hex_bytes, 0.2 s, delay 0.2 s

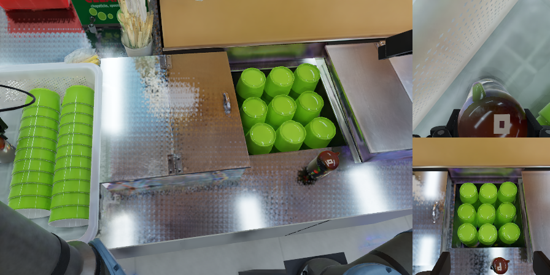R 356 332 331, -6 87 50, 99 -2 14, 88. L -566 768 329, -6 100 6, 68 0 73, 66. Camera 855, 6 90 43, 100 -7 0

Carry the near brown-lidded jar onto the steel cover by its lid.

8008008008008008000007FC82F568800800800B40
